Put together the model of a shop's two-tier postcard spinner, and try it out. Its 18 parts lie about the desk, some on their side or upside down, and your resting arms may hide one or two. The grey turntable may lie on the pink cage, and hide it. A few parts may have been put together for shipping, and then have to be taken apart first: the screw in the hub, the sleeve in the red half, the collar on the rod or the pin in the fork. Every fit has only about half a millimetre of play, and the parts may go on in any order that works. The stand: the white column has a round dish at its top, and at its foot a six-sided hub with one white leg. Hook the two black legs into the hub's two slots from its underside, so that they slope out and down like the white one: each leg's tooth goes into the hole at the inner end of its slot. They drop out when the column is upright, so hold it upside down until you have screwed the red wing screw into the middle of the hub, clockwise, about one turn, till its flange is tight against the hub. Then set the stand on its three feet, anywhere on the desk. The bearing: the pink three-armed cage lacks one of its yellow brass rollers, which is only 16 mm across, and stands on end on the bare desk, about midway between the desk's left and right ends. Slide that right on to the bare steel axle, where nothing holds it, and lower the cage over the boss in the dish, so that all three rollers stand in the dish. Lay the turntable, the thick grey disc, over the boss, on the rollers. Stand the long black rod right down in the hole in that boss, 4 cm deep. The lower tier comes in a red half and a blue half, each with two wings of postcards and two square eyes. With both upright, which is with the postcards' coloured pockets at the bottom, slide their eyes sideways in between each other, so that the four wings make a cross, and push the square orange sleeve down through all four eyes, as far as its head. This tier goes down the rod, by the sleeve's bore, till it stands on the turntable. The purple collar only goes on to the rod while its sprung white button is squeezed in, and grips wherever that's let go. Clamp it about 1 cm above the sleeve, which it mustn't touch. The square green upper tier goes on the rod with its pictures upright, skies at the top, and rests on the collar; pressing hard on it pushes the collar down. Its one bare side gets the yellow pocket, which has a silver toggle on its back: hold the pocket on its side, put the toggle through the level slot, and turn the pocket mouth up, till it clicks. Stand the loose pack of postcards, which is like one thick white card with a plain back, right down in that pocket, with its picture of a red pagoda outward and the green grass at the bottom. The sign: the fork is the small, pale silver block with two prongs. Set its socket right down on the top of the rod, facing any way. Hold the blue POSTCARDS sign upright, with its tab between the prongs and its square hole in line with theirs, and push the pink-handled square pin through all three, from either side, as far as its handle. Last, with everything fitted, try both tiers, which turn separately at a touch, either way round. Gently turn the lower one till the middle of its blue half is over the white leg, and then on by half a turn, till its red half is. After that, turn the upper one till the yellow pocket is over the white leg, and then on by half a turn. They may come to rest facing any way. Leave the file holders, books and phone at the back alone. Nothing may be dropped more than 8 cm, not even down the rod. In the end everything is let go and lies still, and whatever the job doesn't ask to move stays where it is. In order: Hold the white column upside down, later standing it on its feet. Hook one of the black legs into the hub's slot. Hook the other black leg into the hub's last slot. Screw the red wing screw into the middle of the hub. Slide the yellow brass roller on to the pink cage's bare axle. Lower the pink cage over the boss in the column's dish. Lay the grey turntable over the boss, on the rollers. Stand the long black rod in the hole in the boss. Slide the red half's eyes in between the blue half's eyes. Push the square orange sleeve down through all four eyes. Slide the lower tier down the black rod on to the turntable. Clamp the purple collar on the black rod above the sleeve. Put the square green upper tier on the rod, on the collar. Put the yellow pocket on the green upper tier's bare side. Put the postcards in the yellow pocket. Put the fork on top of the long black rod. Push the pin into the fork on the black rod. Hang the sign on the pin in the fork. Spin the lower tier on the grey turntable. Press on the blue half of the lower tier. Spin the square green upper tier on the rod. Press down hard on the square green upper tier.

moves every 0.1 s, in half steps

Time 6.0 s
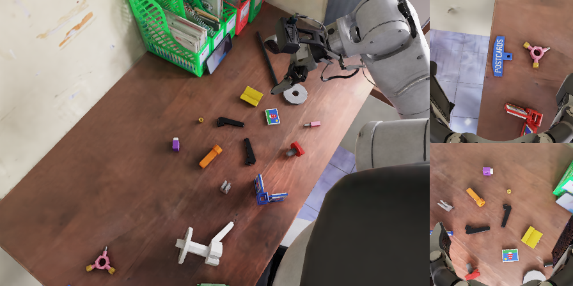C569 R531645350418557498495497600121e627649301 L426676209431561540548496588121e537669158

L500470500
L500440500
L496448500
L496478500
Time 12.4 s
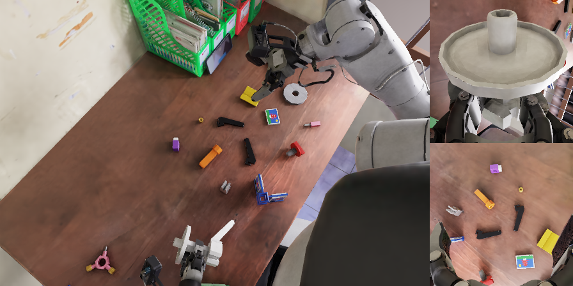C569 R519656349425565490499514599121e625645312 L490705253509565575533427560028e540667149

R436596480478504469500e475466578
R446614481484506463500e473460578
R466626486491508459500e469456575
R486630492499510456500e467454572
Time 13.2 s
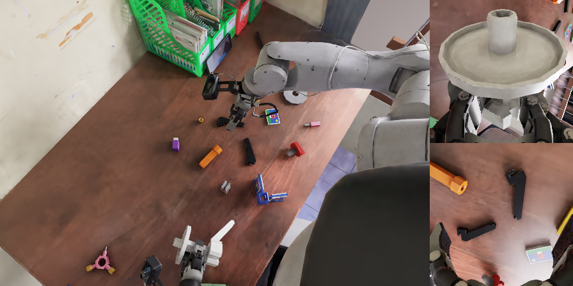C569 R515702350467594501525508597121e613630337 L490705253509565575533427560028e540667149

R535558526517504478500e479470527
R522532517510502487500e486482516
R510514508504500495500e494492506
R502504503
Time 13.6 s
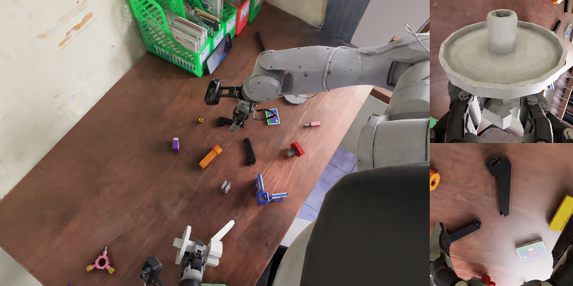C569 R518708353474596507526500596121e611626340 L490705253509565575533427560028e540667149

hold
hold
hold
R498508501500500500460
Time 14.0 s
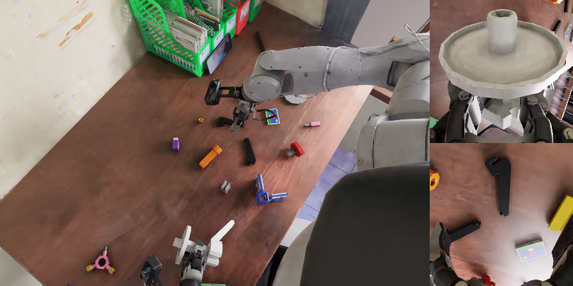C569 R519708353474596507526500596115e610626340 L490705253509565575533427560028e540667149

R495516503500500500460
R495520503500500500460
R493520504502502499460
R492520502500502500461
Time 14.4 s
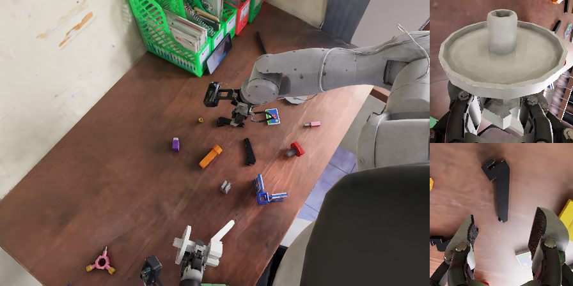C569 R518712354475596508527499596056e608626341 L490705253509565575533427560028e540667149

R490520504500500500476
R491520505500500500491
R492520502
R492518502
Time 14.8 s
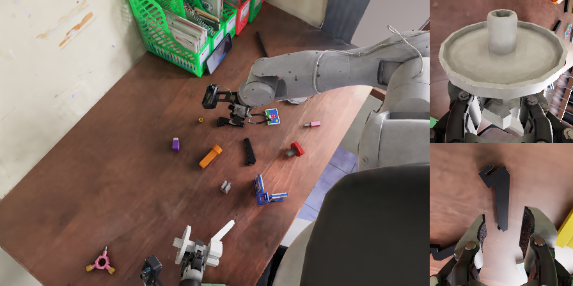C569 R517717354475597508527499596040e606627342 L490705253509565575533427560028e540667149

R490520504
R490524504
R489526502
R490524499
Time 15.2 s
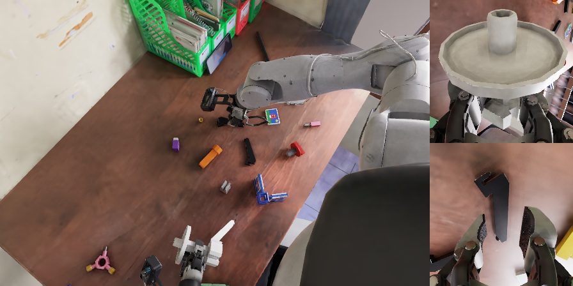C569 R515722355475597508527499596040e604630342 L490705253509565575533427560028e540667149

R490518499
R493516500
R494510501
R496508500
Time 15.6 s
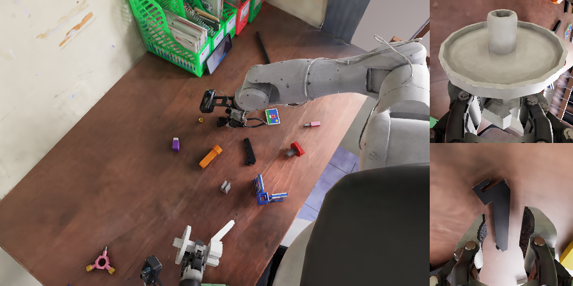C569 R514724355475597508527499596040e603633341 L490705253509565575533427560028e540667149

R496502500500500500460
R497500499500500500460
R499500498500500500474
R499500498500500500485
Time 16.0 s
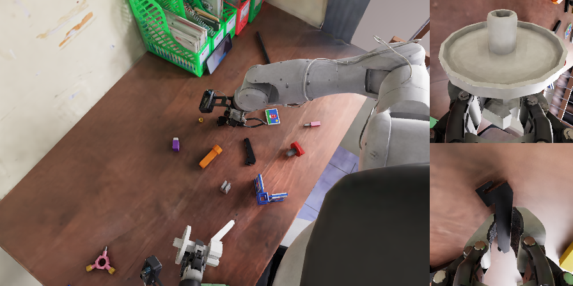C569 R514725356475596508527499596016e603633341 L490705253509565575533427560028e540667149

R499500498500500500485
R499500498500500500485
R502452499
R502404499
R496426505
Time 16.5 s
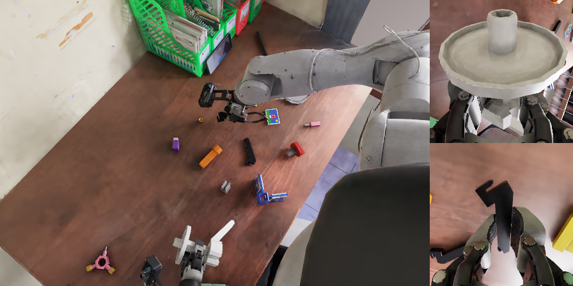C569 R513714355474596508528500596017e604627343 L490705253509565575533427560028e540667149

R499476503
R506502499
hold
hold
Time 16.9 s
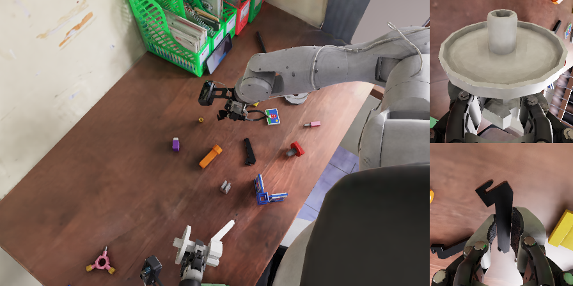C569 R514713355475596508527499596017e605626343 L490705253509565575533427560028e540667149

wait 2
L501500502e502500499
L504498507502500496490e498500501
L507496515505500492490e494502501
L510496520507500489490e489502505
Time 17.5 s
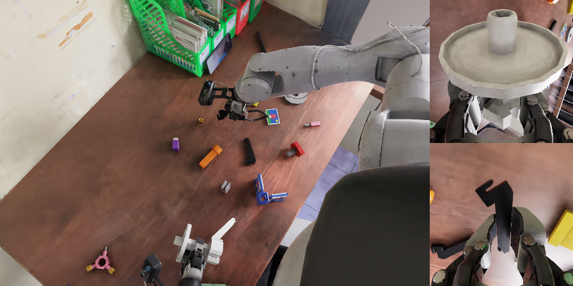C569 R514713355475596508527499596017e604625344 L491705255511563577530424558028e539668150

L511492526509500485490e485502507
L512492530510500482490e479504508
L512488535511500479490e476504510
L514486538513500476490e472504512
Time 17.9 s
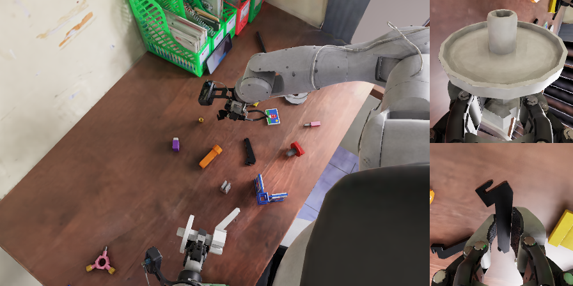C569 R514713355475596508527499596017e605625344 L494702261520554582518416551028e535668151

L512484539514500473490e468502513
L510482539512500469490e464502515
L505480539511498468490e463502516
L502478541511498465490e461500517
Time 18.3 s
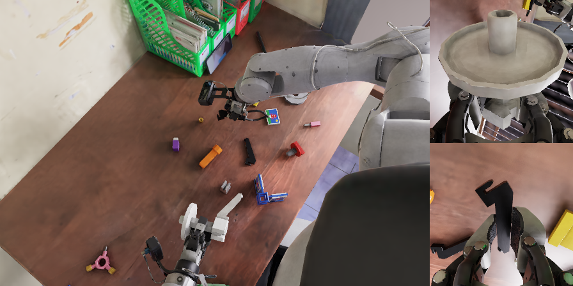C569 R514713355475596508527499596017e605625344 L495697269530540587497410543028e528668154

L501476539510498463490e459498518
L493476537509496461490e458498519
L490474537509496461490e456496520
L483474534506496461490e454494521
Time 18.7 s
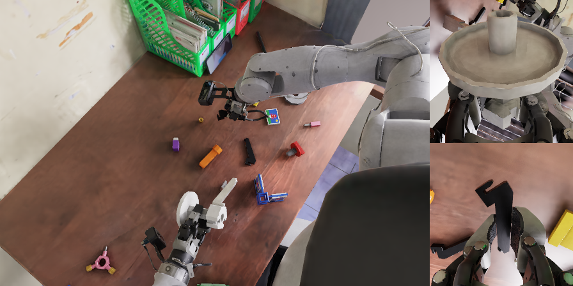C569 R514713355475596508527499596017e605625344 L494692276536524590470412536028e519668158

L478474532505496459490e454492521
L469474531505496459490e453490522
L463476527504494460490e453488522
L457476526501494460490e454486521
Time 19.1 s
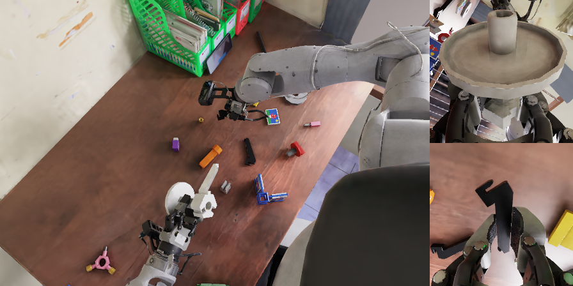C569 R514713355475596508527499596017e605625344 L487686282538509592443424531028e510666162

L452478525501494460490e455484523
L445480522500492462490e457484522
L443480518500492462490e458482519
L439480516501492464490e459480518
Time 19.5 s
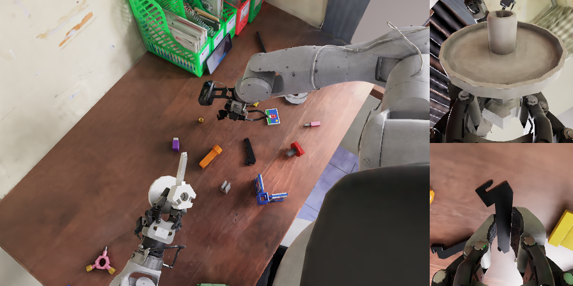C569 R514713355475596508527499596017e605625344 L475681286533498594421444526028e501662165

L436482514500490465490e462480519
L435482512499490468490e464480518
L435480509500492469490e466478516
L433482506499492472490e466478516
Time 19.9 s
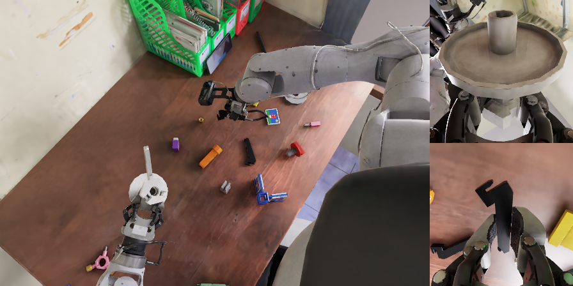C569 R514713355475596508527499596017e605625344 L462677287525490596408465520028e494658168

L435482505500490474490e470478516
L439482504500490477490e473480514
L444484501502492480490e475482513
L448484499501494483490e477482512
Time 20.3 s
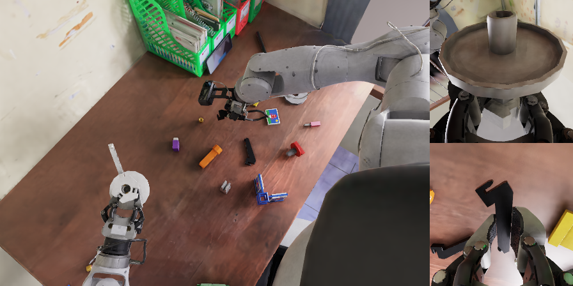C569 R514713355475596508527499596017e605625344 L449673288516486598403481513028e489654171

L452486499501494483490e481484512
L461486501502494487490e486488508
L471490499501496490490e490490506
L478494499500496493490e491492505
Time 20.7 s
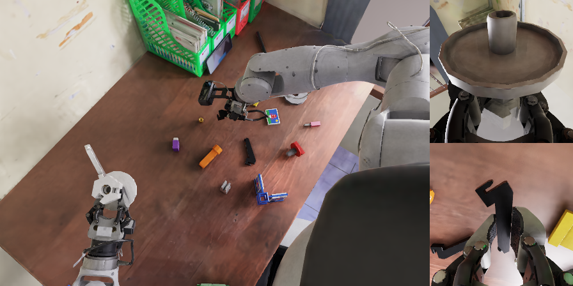C569 R514713355475596508527499596017e605625344 L441670287511484598401490509028e486652172

L488496500e495494503
L496500500e497498502
hold
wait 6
R494498494497502502490e498502501
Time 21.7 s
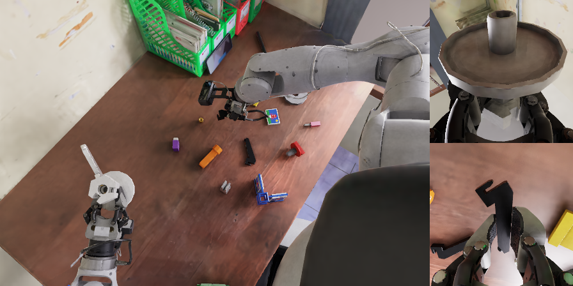C569 R514713355475596507527500596017e604626344 L440670287510484598401491508028e486651172

R480488479490508504490e496506500
R460474459482514509490e490514499
R440456433471518513490e486520499
R428440413463522516490e480524498
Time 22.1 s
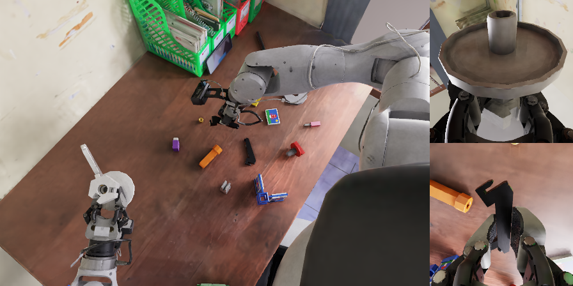C569 R506707345470595494538517591017e602628344 L440670287510484598401491508028e486651172

R417420396456522516490e474526500
R417402380450518514490e465528500
R419384369446514512490e459528502
R431370361442506510490e454524502
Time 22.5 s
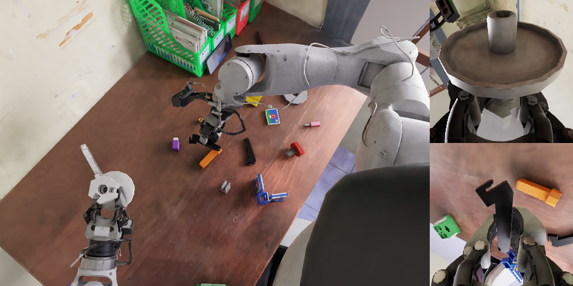C569 R492687319461585464547552571017e596633344 L440670287510484598401491508028e486651172

R447360361443498507490e451520504
R468358367448494504490e451516504
R486362377455488499490e451512504
R501374394462484500490e454508505
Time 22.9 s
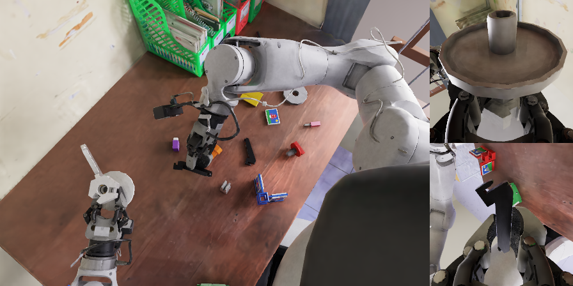C569 R487660293464566434545574550017e587636345 L440670287510484598401491508028e486651172

R509394415469484500490e460504504
R513420438478486499490e469502503
R509452464487492498490e480500503
R502480485e491500501
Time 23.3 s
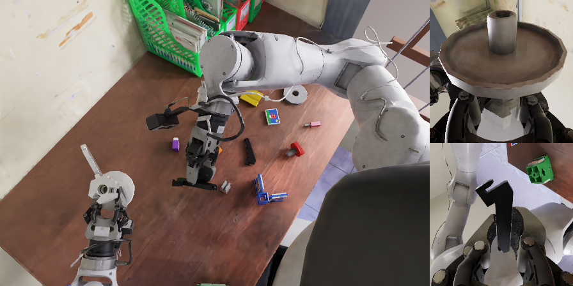C569 R490646282471556423542580542017e582636345 L440670287510484598401491508028e486651172

R500496496
hold
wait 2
R488498503498502501490e492504498
R462498507489504502490e474518492
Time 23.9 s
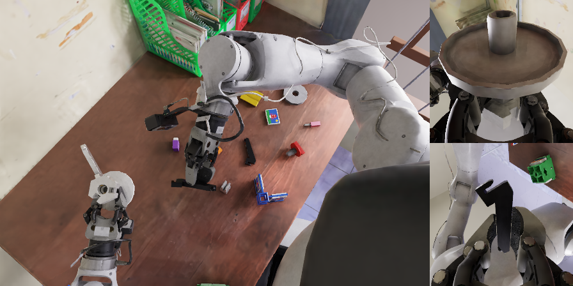C569 R488645281470555422542581541017e580637345 L440670287510484598401491508028e486651172

R427500512478506502490e452534483
R403502510468508501490e432542474
R390506500465506500490e418542466
R389512488467504499490e409536462
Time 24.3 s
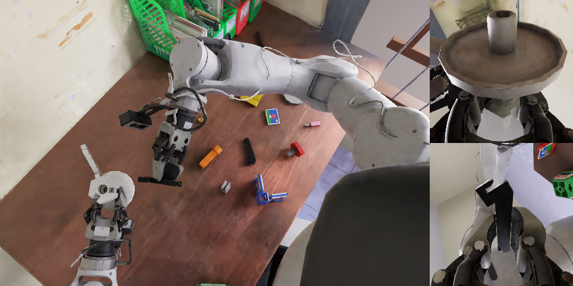C569 R469647283466538414543588521017e568644340 L440670287510484598401491508028e486651172

R402516478473502498490e413526462
R422514473480500498490e428516467
R450508477488498500490e450508477
R479502489e477502489
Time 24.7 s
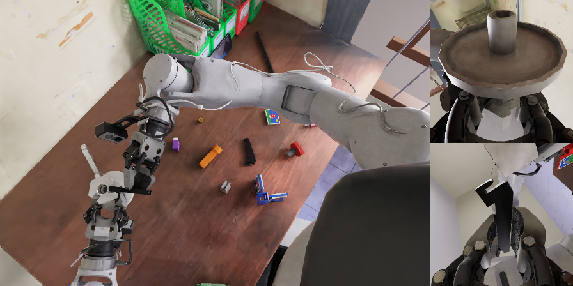C569 R456649279466527410544589511017e555648334 L440670287510484598401491508028e486651172

R494498499
hold
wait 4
R499500503498496501490
R499502503
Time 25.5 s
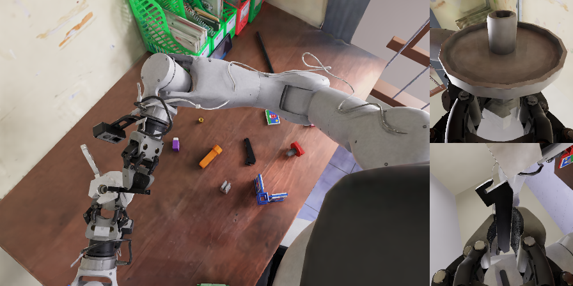C569 R456649279467526409543590511017e554647334 L440670287510484598401491508028e486651172

R498508504
R498510501e505488511
R500510500e504486514
R500512504
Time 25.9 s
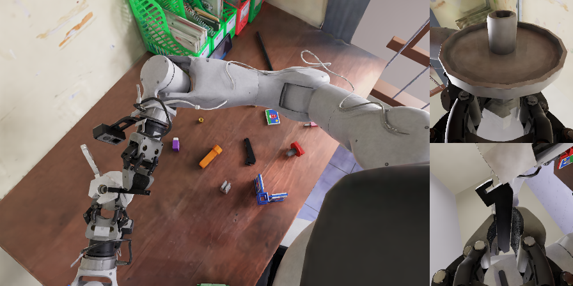C569 R455651279468526409543590511017e554646335 L440670287510484598401491508028e486651172

R500508504
R500508504
R499510503
R499512503
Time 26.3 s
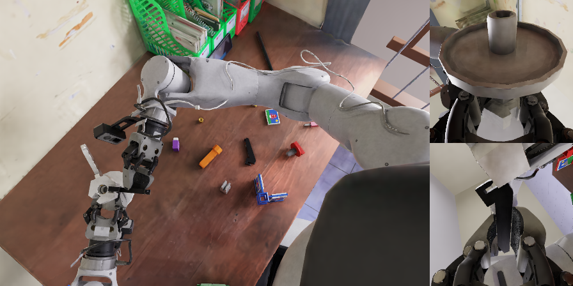C569 R455652279467526409543590511017e554646336 L440670287510484598401490508028e486651172

R501512502
R501510502e502492508
R501512502e504490510
R496510505
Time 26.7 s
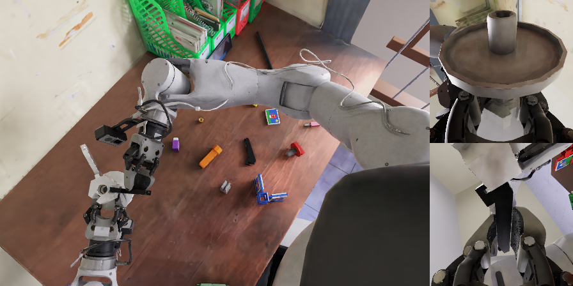C569 R455654279468526409543590511017e554645336 L440670287510484598401490508028e486651172

R493504504
R493502504
R495506503
R496508505
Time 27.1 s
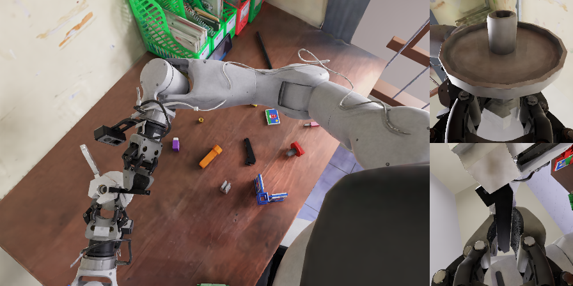C569 R455654279468526409543590510016e554645336 L440670287509484598401490508028e486651172

R496508505
R499510506
R499512506
R499512506
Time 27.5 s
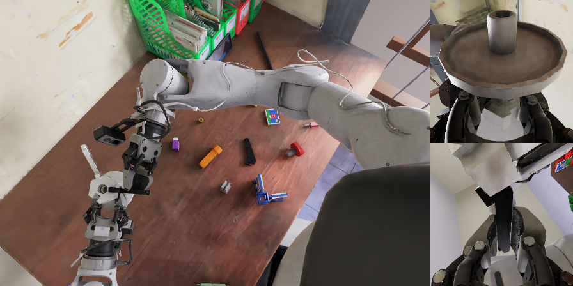C569 R454655280468526409542590510016e554645336 L440670287510484598401490508028e486651172

R499514506
R499516506e504492507
R500516504e502492508
R500510504
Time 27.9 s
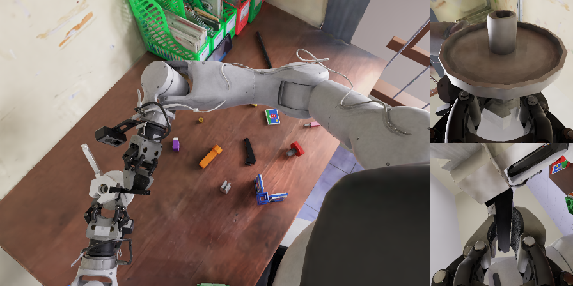C569 R454657280468526409543590510016e554644337 L441670287510484598401490509028e486651172

R502506503
R500508504
R500512504
R500510504
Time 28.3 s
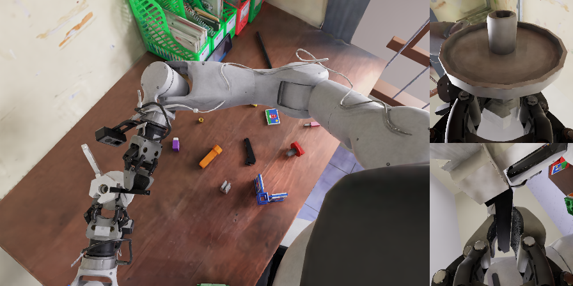C569 R454658280468526409542590510016e553644337 L440670287510484598401490509028e486651172

R502508503
R502508503
R502508503
R502508503
R502508503
R502506503
R500506504
R500506504
R500500500
hold
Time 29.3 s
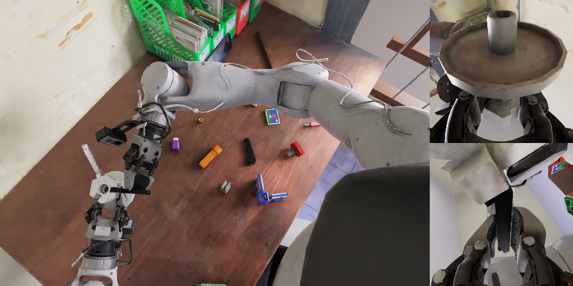C569 R454658280468526409543590510016e553644337 L441670287510484598401491509028e486651172

hold
hold
R500500500500500500515
R500500500500500500515
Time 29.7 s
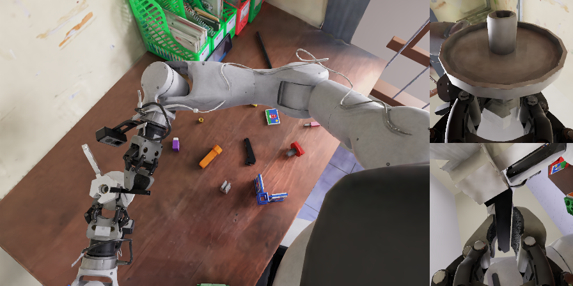C569 R454658280468526409543590511022e554644337 L440670287510484598401491508028e486651172

R500500500500500500512
L503504501
L503504501
L503504501
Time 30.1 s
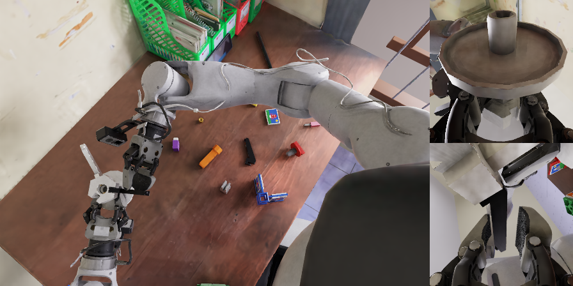C569 R454658281468526409543590511029e554644337 L440669287510483598401490508028e486651172

L503504501
R504496510 L502504499
R506494517
R506494522
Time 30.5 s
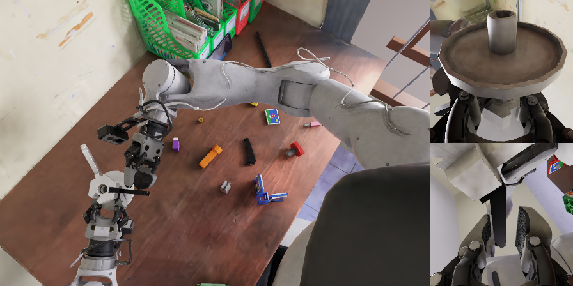C569 R455658282468526409543589511029e554643337 L440670287510484598401490508028e486651172

R505492520
R504492518
R504490518
R502492515
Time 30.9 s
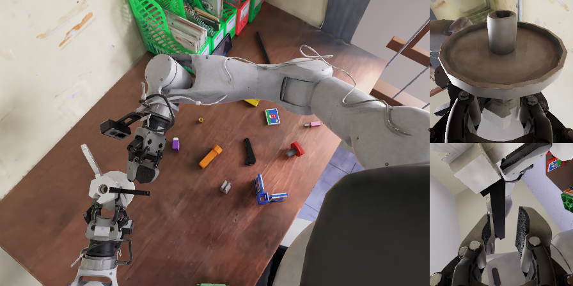C569 R456658285468526409544589511029e555642338 L440670287510484598401490508028e486651172

R501492513
R503492512e503482512
R503492512e504480514
R501496513
